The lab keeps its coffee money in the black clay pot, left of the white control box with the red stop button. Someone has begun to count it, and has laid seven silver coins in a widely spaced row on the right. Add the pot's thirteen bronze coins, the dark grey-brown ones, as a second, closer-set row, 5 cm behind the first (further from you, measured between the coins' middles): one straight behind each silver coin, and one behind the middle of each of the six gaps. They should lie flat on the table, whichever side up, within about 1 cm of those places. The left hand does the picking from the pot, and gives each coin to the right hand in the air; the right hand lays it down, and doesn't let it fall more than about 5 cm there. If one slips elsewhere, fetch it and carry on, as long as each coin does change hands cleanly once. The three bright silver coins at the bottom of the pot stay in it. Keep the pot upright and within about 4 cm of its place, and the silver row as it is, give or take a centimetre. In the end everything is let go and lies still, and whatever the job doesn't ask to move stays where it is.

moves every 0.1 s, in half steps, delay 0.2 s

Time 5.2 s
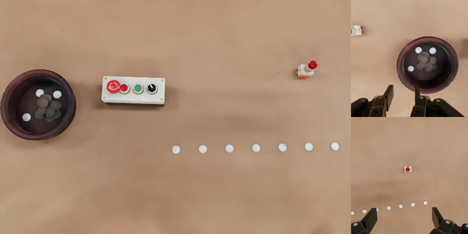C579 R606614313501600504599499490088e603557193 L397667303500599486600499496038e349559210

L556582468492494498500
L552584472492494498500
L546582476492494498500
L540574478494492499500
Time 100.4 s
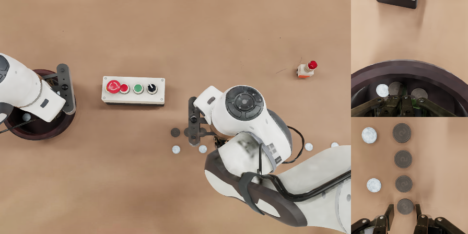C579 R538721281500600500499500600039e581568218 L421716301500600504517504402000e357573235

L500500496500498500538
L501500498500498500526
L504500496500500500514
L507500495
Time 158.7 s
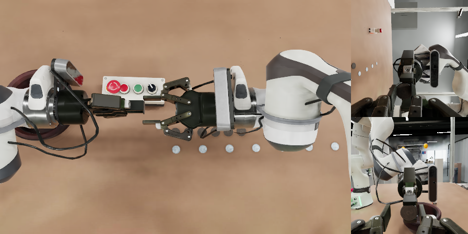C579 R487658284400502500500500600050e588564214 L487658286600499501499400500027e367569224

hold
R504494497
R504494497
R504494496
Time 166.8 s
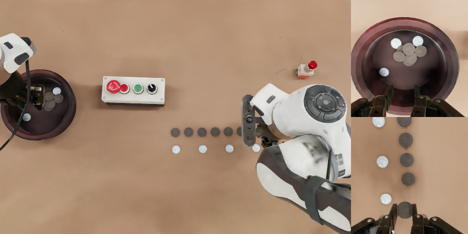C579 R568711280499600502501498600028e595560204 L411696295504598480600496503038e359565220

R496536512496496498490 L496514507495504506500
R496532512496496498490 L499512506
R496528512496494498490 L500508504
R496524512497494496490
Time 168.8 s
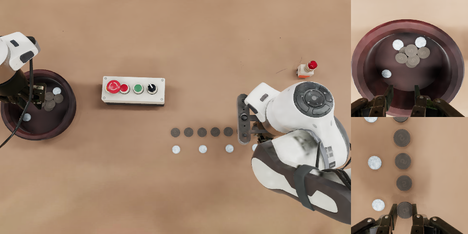C579 R567717282500600500499500600028e594563212 L410697295500597477600500501038e360566223

R503494495
R504496493
R504500493
R504502493
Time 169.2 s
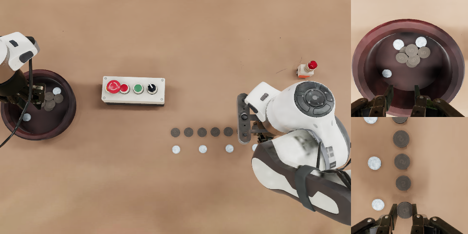C579 R567716282500600500499500600028e594563211 L409697295500597477600500501038e360566223

R501502494
hold
hold
hold
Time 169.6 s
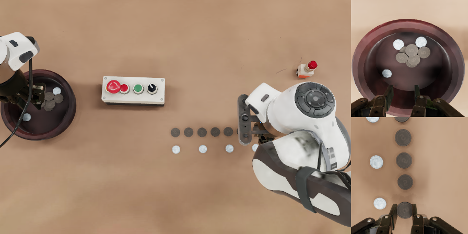C579 R568716281500600500499500600028e594562211 L409697295500597477600500501038e360566223

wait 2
R499506502 L506512523512512499500
R499510502 L513524545521524499500
R499514502 L515536550527532500500
R499518502 L516544548530536499500
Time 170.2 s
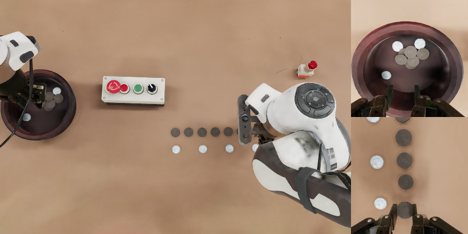C579 R568716281500600500499500600028e594562211 L410698297500598480600499498038e360566223

R498522504 L514554538531538500500
R497524505 L512558530530540502500
R496524507 L509560518523532503500
R496524507 L508556511515524501500
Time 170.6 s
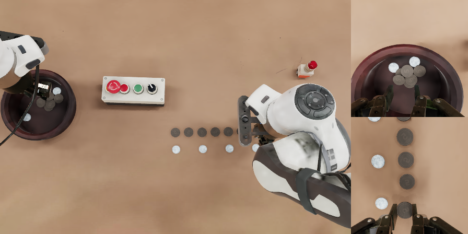C579 R568717280500600500499500600028e594562211 L412702305499600497598500481038e361567223

R497524510 L504550511510516503500
R497524510 L500544513508512502500
R497524510 L500534513505508503500
R497526510 L498530513503504504500
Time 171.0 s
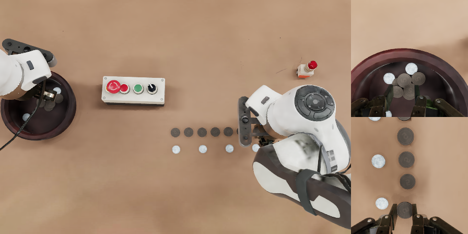C579 R568717280500600500499500600028e594562211 L413709305500600507595502469038e363568225

R497528510 L496528512
R498528508 L496524512
R498524508 L498522513
R500516509 L498520513
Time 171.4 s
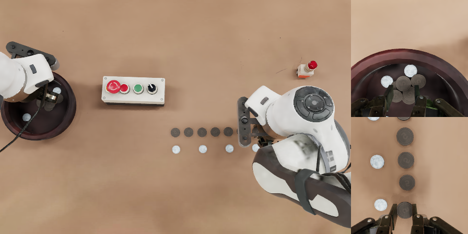C579 R568719280500600500499500600028e594563212 L413712305500600507594502467038e364569226

R499508511 L498520513
R500506513 L497518514
R500504513 L497518514
R500504513 L497518514
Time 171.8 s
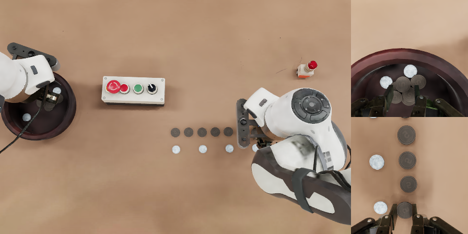C579 R567721279500600500499500600028e593564214 L413713305500600507594502467038e364569227

R501504512 L497518514
R499504511 L497518514
R499504506 L497518514
R498504504 L497518514
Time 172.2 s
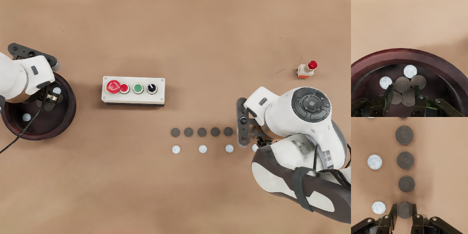C579 R568721281500600500499500600028e593564215 L413713305500600507594502467038e364570227

L497518514
L497518514
L497518514
R499496497 L497516514
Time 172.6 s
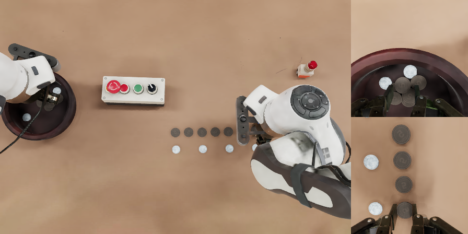C579 R568721281500600500499500600028e593565216 L413714305500600507594502467038e365570227

R499496497 L497514514
R499496497 L497514514
R499496497 L497514514
R499496497 L500512513
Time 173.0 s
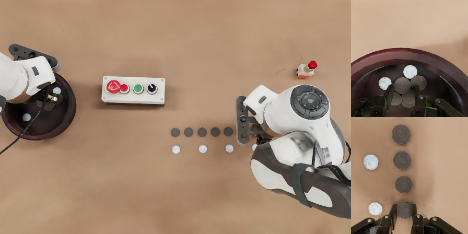C579 R567722281500600500499500600028e593565216 L413714305500600507594502467038e365570228

R499496497 L504510511
R499496497 L506506510
R499496497 L504502506
hold
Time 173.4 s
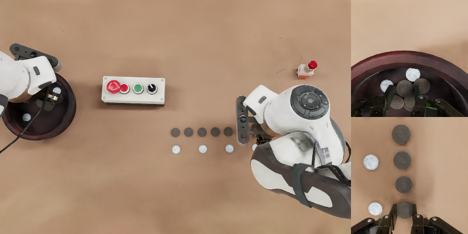C579 R567722281500600500499500600028e593565216 L412716307499600508594504467038e366571228

hold
R503496499
R503496499 L497500496
R503496499 L497500496
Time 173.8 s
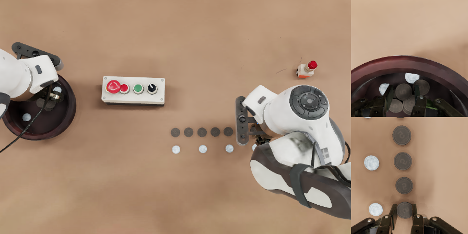C579 R567721281500600500499500600028e593565216 L413716307499600508594504467038e367572229

L497500496
L497500496
L497500496
L497500496
R500500496 L497500496
R500500496 L497500496
R501502494 L497500496
R503502495 L497498496
R503500495 L497498496
hold
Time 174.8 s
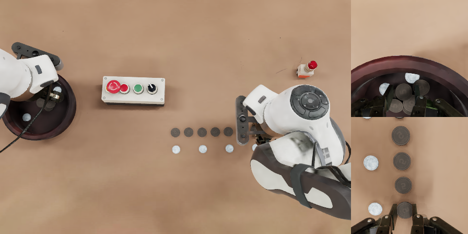C579 R567721282500600500499500600028e593564215 L413716307499600508594504467038e367572229

hold
hold
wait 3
R500500500498500499514 L499498497500502500462
R500500500498500499511 L498500499500502500462
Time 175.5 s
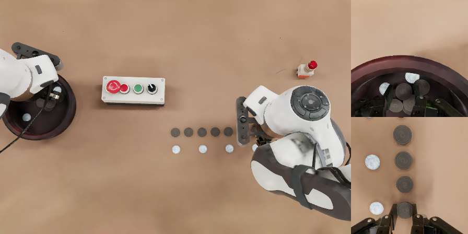C579 R567721281500600500499500600028e593564215 L413716307499600508594504467038e367572229

R499500502500500500510 L498500499500500500462
R498500504 L500502500501500498473
R498500504 L502500501501500498473
R498502504 L502500501501500498473
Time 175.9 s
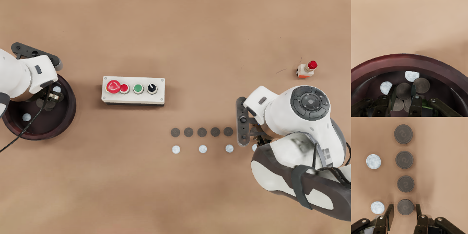C579 R568721281500600500499500600038e593564215 L412716307498600508594504467027e367572229

R498502504
R498502504
R498502504
R498502504
R498502504
R498502504
R498502504
R498502504
hold
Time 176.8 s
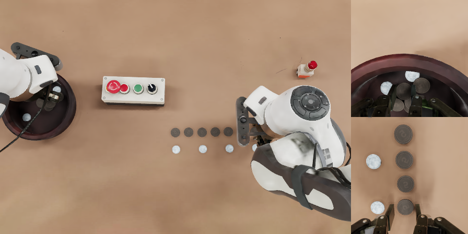C579 R568721281500600500499500600038e593564215 L412716307498600508594504467027e366572229

hold
hold
hold
R499496502500500500512 L503496499
R499490502500500500512 L503490499
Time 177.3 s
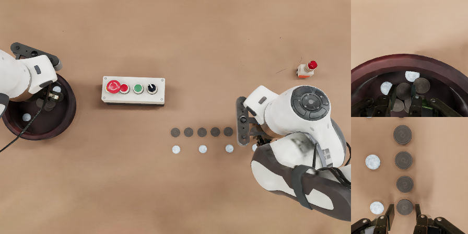C579 R568721281500600500499500600038e593564215 L412716307499600508594504467027e366571229

R500468500500500500512 L502466496498496499490
R501448498 L504442493498490499490
R500418496 L501424489495478497490
R502394492 L498412481492468498490
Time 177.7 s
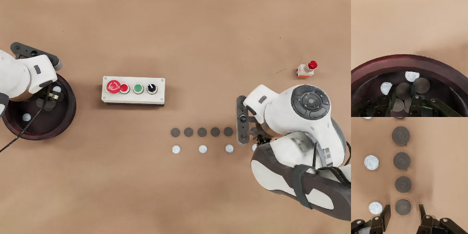C579 R567720282500600501499499600050e593564214 L413715308499600508594504467027e366571228

R495386488498502517500 L496408476488460496490
R489390486501502534500 L498410472488458496490
R484400483502500546500 L511408474488468480490
R485412477503500548500 L524404479488480465490
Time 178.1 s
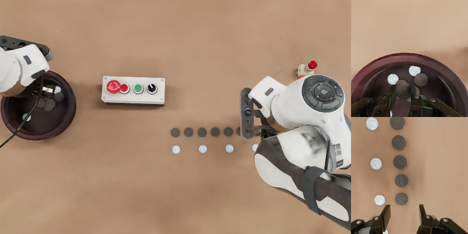C579 R566708284496600501501499600050e595560204 L412705307499600507598502480027e362567223

R481418475503500551500 L536404478490490453490
R470420476504500554500 L540404473492496449490
R454422477504500554500 L553408471495500448490
R441422479506500555500 L566410466496500446490
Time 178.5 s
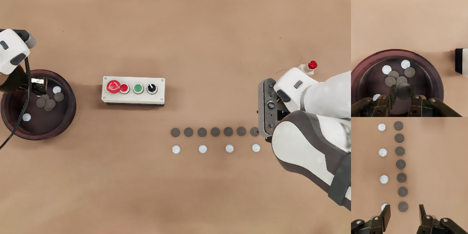C579 R563695284472596503504498600050e599557193 L416692305515599503599485492027e357563216

R429426480506500555500 L581416464497500445490
R422428481508500555500 L589422462497500445490
R421432483506500555500 L592430463497502447490
R423436484507502553500 L592436463497502447490
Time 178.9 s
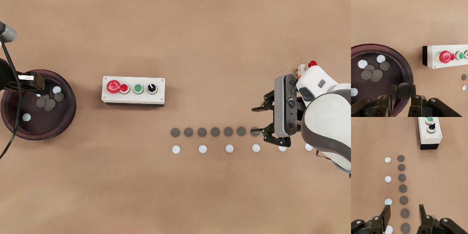C579 R554684283447585506507498600050e602557187 L425680302542591501591458495027e352559210

R439448487506500541500 L575446471498502459490
R438452489507502539500 L578448470498502459490
R431450490508502542500 L588446468497502456490
R437454491508502538500 L582448470497504461490
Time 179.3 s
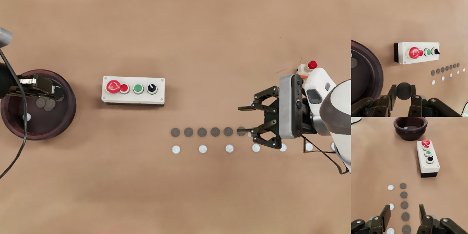C579 R543676282428568508509498600050e603556185 L437673297563578502578437496027e351559207

R434458494507502539500 L588450468498504459490
R430460496508502542500 L596448470498504454490
R438466498508502538500 L589454473498504459490
R434474503508502538500 L595458476499504457490
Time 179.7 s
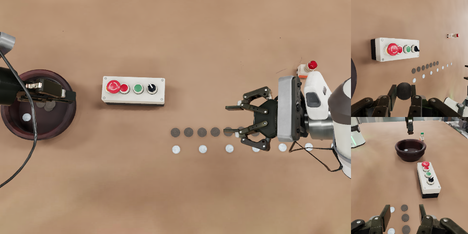C579 R534670281417555510511498599050e603556186 L446669294575566501566425497027e352559206

R428478506507504539500 L603460478498502454490
R435484510506504537500 L596466483498502459490
R429488512506504537500 L601470486499502457490
R425486516506504541500 L608466489499502453490
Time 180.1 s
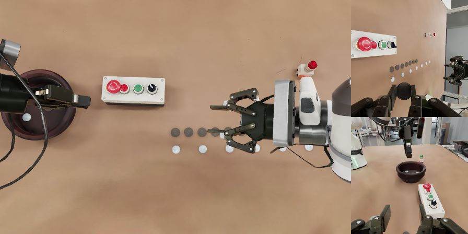C579 R523664280408538512512498599050e603557188 L456664290586551501551414498027e353559207

R433488518507504535500 L598466496501502458490
R426490523506504537500 L605468501500502455490
R418490530506506541500 L614466506500500451490
R429492529508506533500 L598468509501500458490
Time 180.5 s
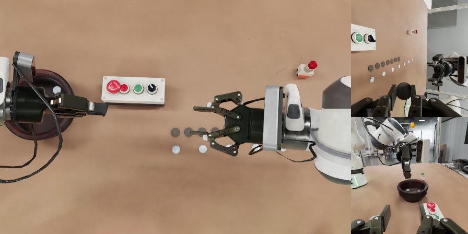C579 R512661279402518513514500599050e599558196 L468662285595532500532405499027e356561212

R425502529506506528500 L595474512501500458490
R426504532507506521500 L589474515502498461490
R425498529507504521500 L585472518502498461490
R436498526507504517500 L573474519501498467490
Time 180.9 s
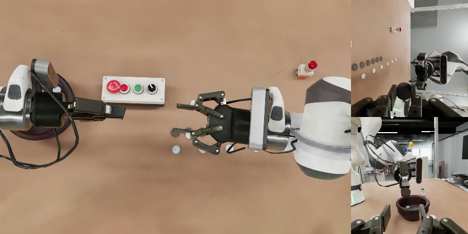C579 R502659281401502515515502599050e594560204 L478660283599514500514401501027e360564218

R446500527505504512500 L557478520504498475490
R455502527505506507500 L541478521505498482490
R461500525506506505500 L533476519504498487490
R464500522505506503500 L529474519504498488490
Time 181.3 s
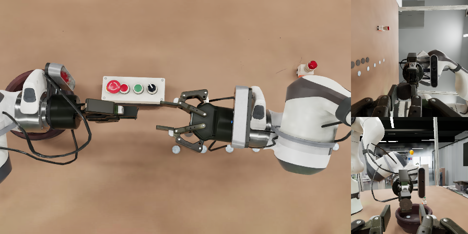C579 R494658282401496515515502599050e590562209 L484661284600505500505400501027e363567223

R474502521506506501500 L528472516504498488490
R477506520506506501500 L526474515504498488490
R476508521504506500500 L522482513502498492490
R473510522504506500500 L516494508
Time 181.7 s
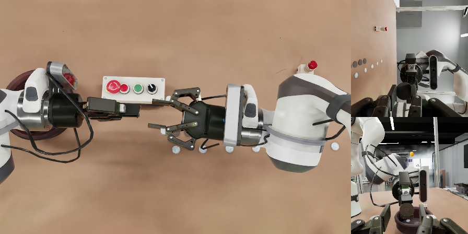C579 R491657283401494514514502599050e588563210 L485658285600502500502400501027e364568224

R470510523504506500500 L509500504
R476510521504506500500 L503502504
R481512520504506500500 L496502503
R486512520504506500500 L495500502
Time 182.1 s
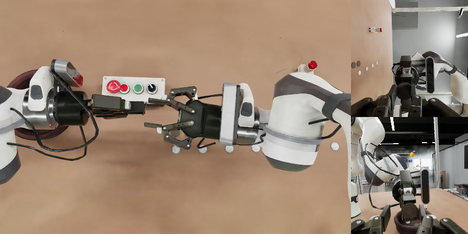C579 R489657283401494514514502599050e588563210 L488657285600500501500400500027e365569225

R488512519505508498500 L496498500
R490510520505508498500 L496498498
R489510517504506500500 L497498496
R491508513 L497498496
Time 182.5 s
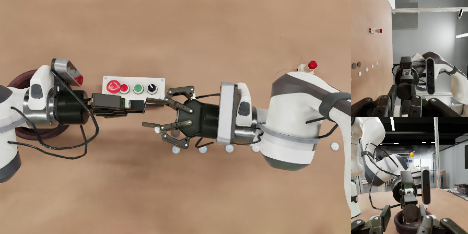C579 R488657284401494515515502599050e587564211 L488658286600500501500400500027e365569225

R495508511 L497496496
R498506508 L497496496
R500502504 L497496496
R502496501 L496496498
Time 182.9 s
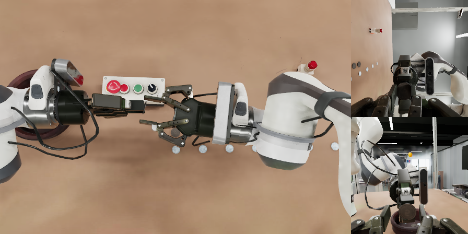C579 R487658285402494516516500599050e586564212 L488658286600500501500400500027e365569225

R503494499 L496496498
R504494500 L496498498
R504494500 L496498498
R505494498
R505494498
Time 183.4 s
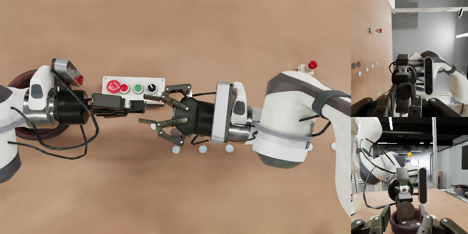C579 R486659286402494517517500599050e586565213 L488657286600500501500400500027e365569225

R504494497 L497500496
R504496497 L497502496
R502496496 L497502496
R502496496
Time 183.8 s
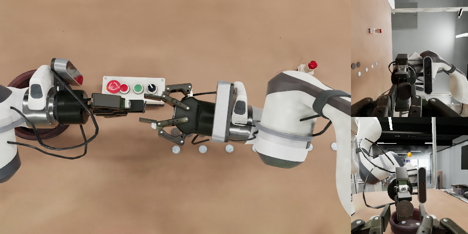C579 R487659286402494517517500599050e586565213 L487657286600500501500400500027e365569225

R502496496
R502496496
R502496496
R502496496
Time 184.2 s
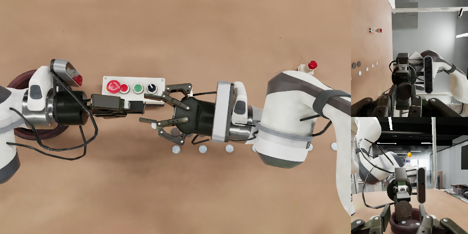C579 R487659286402494517517500599050e586565213 L487657286600500501500400500027e365569225

R502496496500500500460
R501498494500500500460
R501498494498500499460
R500500496498500499467
R504500497498500499472
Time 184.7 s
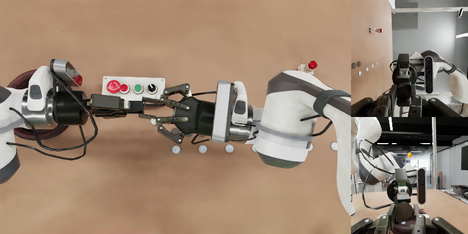C579 R486658286402493517517500599028e586564213 L487657286600500501500400500027e365569225

R503502499498500499472
R503502499498500499472
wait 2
L502502501500500500514
L500502500500500500511
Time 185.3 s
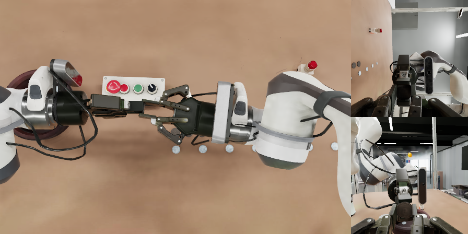C579 R487658285402493517517500599028e586564212 L487657286600500501500400500027e365569224

R531506496500500491490 L470502503500500509511
R560508492499500484490 L440504503499502515507
R569506488500498482490 L429504503500502518500
R582504488498496472490 L411502503499504529500
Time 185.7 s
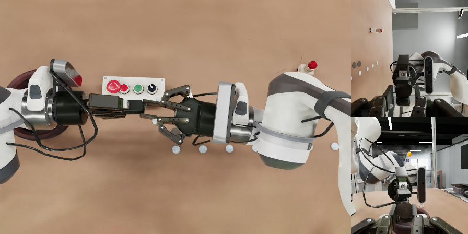C579 R489660285402497517517500599028e588563211 L486658286600502501502400501038e364568223

R589506484498496463490 L403504501496506538500
R569502488499496470490 L422502499496504534500
R570500486500496469490 L421500501498504535500
R575508484499494466490 L418508499499506538500
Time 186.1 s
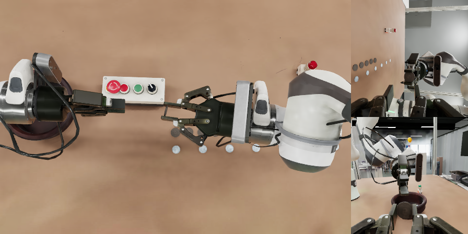C579 R502662285402513516516499599028e593560204 L474659287598517499517402503038e359564218

R567514487497494470490 L428514497498506535500
R572514491498496468490 L422514503498504535500
R577518489497494465490 L419518506497504537500
R567518491497494470490 L427518503496504534500
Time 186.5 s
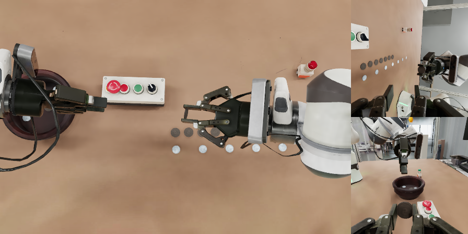C579 R513664283406530515515498599028e598558195 L464660288594534496534406504038e355561212

R572518491498494468490 L425518507497504537500
R576522491498494468490 L420520507496506538500
R569522492497494470490 L429520507498504535500
R572524494498494468490 L426522510498504535500
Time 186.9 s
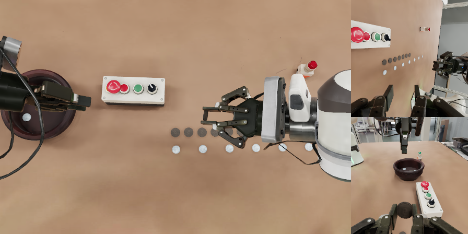C579 R525668283413547513512496599028e601557189 L453663289586551493552414505038e352559208

R575528493497494465490 L423526511499506538500
R566526493497494470490 L428526509498506535500
R569530492496494469490 L429528512497504537500
R572536491496494464490 L428530515496504538500
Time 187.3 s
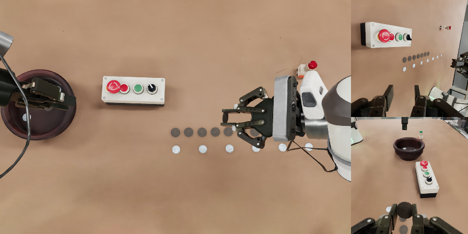C579 R537673282423562511511496599028e603556185 L443666290575566490566425506038e350558206

R564534494496494469490 L436528515498504535500
R564538494496494467490 L439528519498506535500
R566544493496492464490 L438532520496506538500
R555540492496494467490 L447528520496506534500
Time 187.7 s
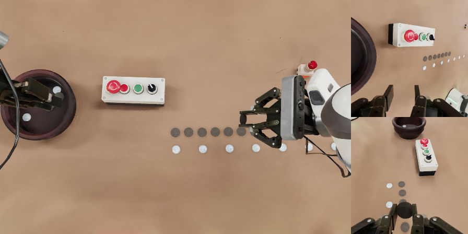C579 R549678282434575509509496600028e604556183 L433671290561578488579439506038e349558205

R555546492496492464490 L447534520495506536500
R557552493495492462490 L445544521494508539500
R547548495494492468490 L454542520492508534500
R548558497495494466490 L455550522491508536500
